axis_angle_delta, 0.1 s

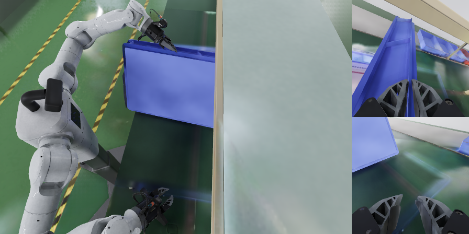R 353 -381 243, 73 35 -59, 38 -92 -7, 27. L 560 230 427, 62 -62 -48, -45 -78 43, 4. Camera 355 -491 1038, 14 49 -86, 96 -28 0

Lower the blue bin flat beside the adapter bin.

right position: 0.1 1.0 1.2; rotation: 0.86 -0.03 -0.50 2.0; gripper: 2.6
left position: -0.8 -1.4 -0.2; rotation: 0.95 0.00 -0.32 1.5; gripper: 0.0
